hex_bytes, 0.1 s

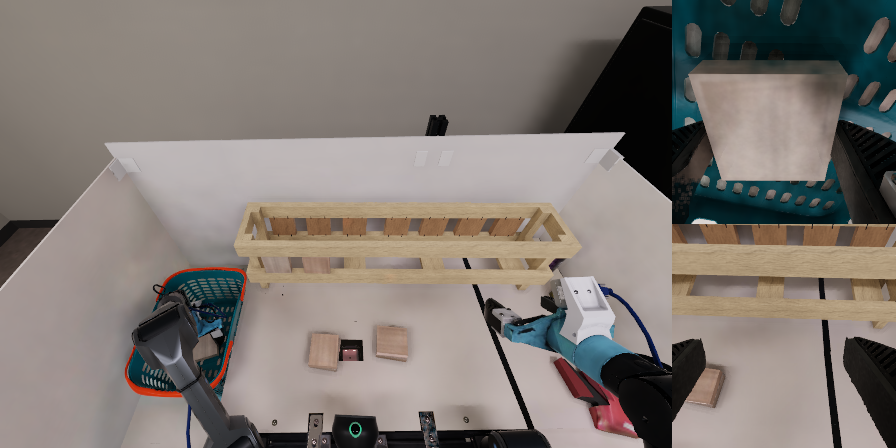R 346 515 254, -5 61 79, 100 1 5, 95. L -452 970 340, 4 99 -15, 96 1 30, 77. Camera 1009, -1 74 67, 100 2 0

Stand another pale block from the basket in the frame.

8008008008008008000008658307587ED84A7559F7
